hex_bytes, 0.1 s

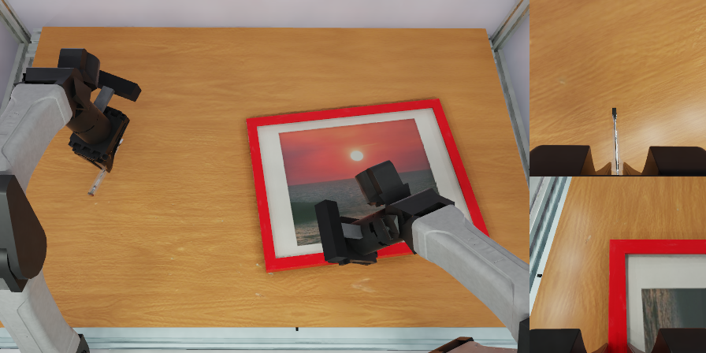R 150 804 191, -59 80 -10, -13 3 99, 18. L -303 777 358, 7 99 12, 92 -2 -39, 11. Camera 843, 1 92 40, 100 -2 0

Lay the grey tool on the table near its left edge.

82D7EC81F7E7800819FFF7DC7947FA8157FD7C3FFF
